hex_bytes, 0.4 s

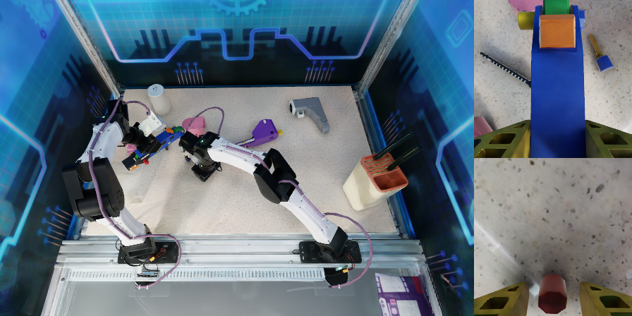R -132 936 466, -12 99 10, 62 -1 78, 35. L -314 824 537, 37 86 35, 66 2 -75, 33. Camera 951, -1 87 49, 100 2 0

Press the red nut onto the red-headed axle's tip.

805806799800800800F27800800800800800800CBE
